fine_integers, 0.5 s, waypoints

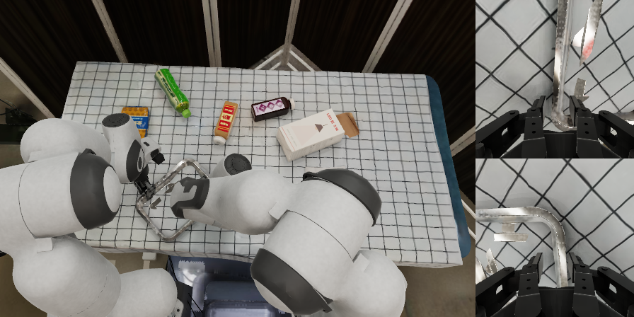R 314 102 44, 0 28 -96, -72 -66 -20, 32. L 337 316 36, -29 -3 -96, -61 -76 21, 30. Camera 5 -9 1133, 39 2 -92, 5 -100 -1
31437,10236,4388,-26400,11318,1653,3230,33672,31626,3571,28086,-10225,-3956,3049

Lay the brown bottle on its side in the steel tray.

31688,10494,2912,-26602,10829,1575,3422,34065,32291,2783,28049,-10824,-3934,3398
